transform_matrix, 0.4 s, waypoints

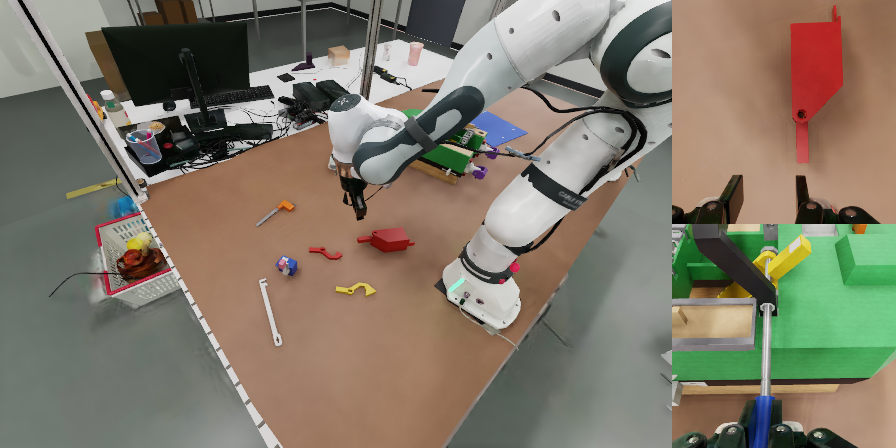R 516 -112 171, -15 65 -75, 97 23 0, 14. L 344 681 135, -10 -20 -97, -86 50 -2, 40. Camera -50 1170 752, 47 -48 -74, -66 -75 7
right matrix: -0.174 0.973 -0.152 0.516 0.726 0.231 0.648 -0.112 0.666 0.003 -0.746 0.171; gripper: 0.014
left matrix: -0.493 -0.865 -0.095 0.344 -0.841 0.502 -0.202 0.681 0.222 -0.019 -0.975 0.135; gripper: 0.040

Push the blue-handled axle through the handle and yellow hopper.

right matrix: -0.172 0.973 -0.151 0.516 0.725 0.229 0.649 -0.112 0.667 0.003 -0.745 0.171; gripper: 0.000
left matrix: -0.467 -0.876 -0.117 0.319 -0.850 0.482 -0.211 0.697 0.242 0.001 -0.970 0.115
